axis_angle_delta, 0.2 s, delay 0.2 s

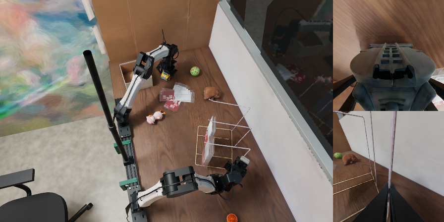R 568 -175 149, 78 61 -16, 62 -79 -1, 3. L 358 565 23, -3 -3 -100, 68 -74 0, 91. Camera 101 -458 1240, 13 51 -85, 97 -24 0

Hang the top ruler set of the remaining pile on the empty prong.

right position: 0.0 0.0 0.0; gripper: 0.0
left position: 0.4 0.3 4.8; rotation: 0.35 -0.90 -0.26 0.7; gripper: 9.1
